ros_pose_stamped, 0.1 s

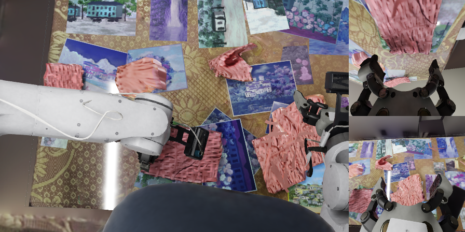R 462 -238 206, 82 13 -56, 15 -99 0, 121. L 306 105 60, 0 1 -100, -100 7 0, 117. Camera 179 28 1029, 21 4 -98, 20 -98 0
right_pose: {position: {x: 0.4624, y: -0.2375, z: 0.2058}, orientation: {x: -0.881, y: -0.065, z: -0.467, w: 0.037}}
right_gripper: {position: 0.1206}
left_pose: {position: {x: 0.3061, y: 0.1053, z: 0.0605}, orientation: {x: -0.683, y: 0.731, z: 0.002, w: 0.005}}
left_gripper: {position: 0.1169}

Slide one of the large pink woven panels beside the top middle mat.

left_pose: {position: {x: 0.3009, y: 0.0916, z: 0.0605}, orientation: {x: -0.704, y: 0.710, z: 0.002, w: -0.001}}
left_gripper: {position: 0.1171}
